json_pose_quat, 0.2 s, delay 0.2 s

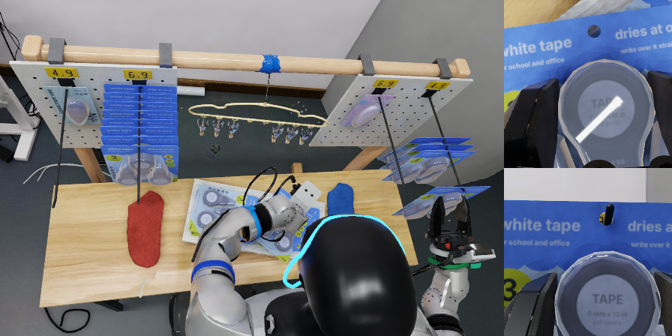R 214 -339 334, 86 5 50, 5 -100 2, 47. L 278 -93 63, 40 -33 -86, -67 -74 -2, 46. Camera -5 194 939, 41 -19 -89, -4 -98 19
{"right": {"position": [0.214, -0.339, 0.334], "rotation": [0.018, -0.498, -0.019, -0.867], "gripper": 0.047}, "left": {"position": [0.278, -0.093, 0.063], "rotation": [0.086, 0.897, -0.350, 0.254], "gripper": 0.046}}

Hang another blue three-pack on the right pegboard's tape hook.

{"right": {"gripper": 0.028}, "left": {"position": [0.284, -0.085, 0.066], "rotation": [0.057, 0.939, -0.204, 0.270], "gripper": 0.028}}
